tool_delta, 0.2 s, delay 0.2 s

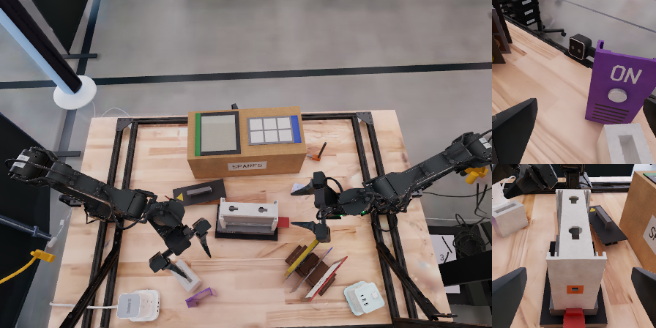R 135 838 243, -90 43 5, 5 -1 100, 79. L -143 886 100, 56 49 -67, -75 -4 -66, 79. Camera 1034, 0 91 41, 100 1 0

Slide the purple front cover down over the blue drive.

R500500500500500500501 L510521512488504508501
